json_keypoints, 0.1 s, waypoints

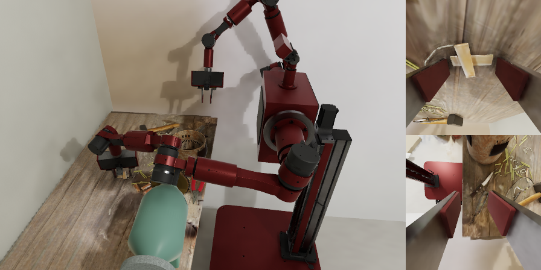R 344 -224 216, -1 34 -94, 100 5 1, 35. L 678 153 17, 8 -26 -96, 96 29 0, 63. Camera 188 1061 888, 11 -82 -56, -99 -13 0
{"right": {"points": [344.8, -264.8, 328.6, 316.4, -224.9, 215.6, 371.6, -222.3, 216.2]}, "left": {"points": [668.4, 184.2, 131.9, 718.1, 164.8, 16.7, 638.4, 140.8, 16.4]}}

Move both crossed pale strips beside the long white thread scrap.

{"right": {"points": [345.3, -265.7, 327.5, 316.5, -225.2, 214.9, 370.9, -222.8, 215.0]}, "left": {"points": [668.0, 184.1, 151.9, 718.1, 164.5, 36.9, 638.4, 141.1, 36.2]}}
